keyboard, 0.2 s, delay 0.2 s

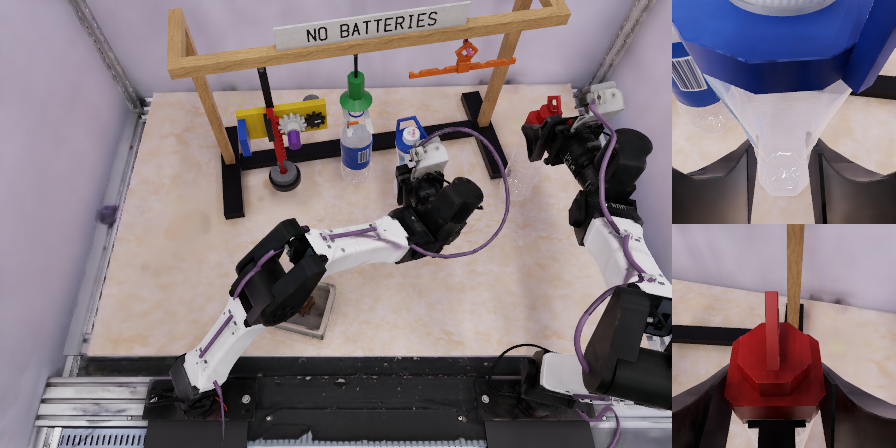R 351 701 590, -24 7 97, 97 2 24, 56. L 113 802 567, -24 13 96, 97 -5 25, 33. Camera 960, -3 87 49, 100 4 0

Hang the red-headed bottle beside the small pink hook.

R> a9 r3 w16 e1 x42 L> x33
